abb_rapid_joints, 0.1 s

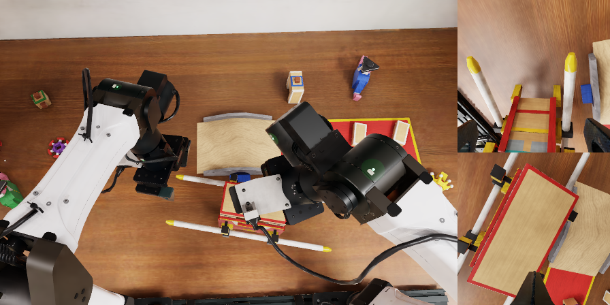R joints 39 77 78 -72 -9 -69, 205 -49 238, 13 32 -94, 93 29 23, 0. L joints -17 98 82 -81 15 -90, 258 130 158, -21 -23 -95, 95 -29 -14, 76. Camera 66 30 793, 36 -1 -93, -3 -100 0
T_ROB_R: MoveAbsJ [38.9,77.2,78.0,-72.3,-8.8,-69.0], vmax, fine, tool0;
T_ROB_R: g_MoveTo 0.0;
T_ROB_L: MoveAbsJ [-17.2,97.6,82.0,-81.0,15.2,-89.6], vmax, fine, tool0;
T_ROB_L: g_MoveTo 76.0;

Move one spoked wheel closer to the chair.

T_ROB_R: MoveAbsJ [33.9,69.4,68.5,-66.7,-6.9,-49.7], vmax, fine, tool0;
T_ROB_L: MoveAbsJ [-8.1,106.3,94.0,-82.9,10.8,-67.2], vmax, fine, tool0;
T_ROB_L: g_MoveTo 77.1;
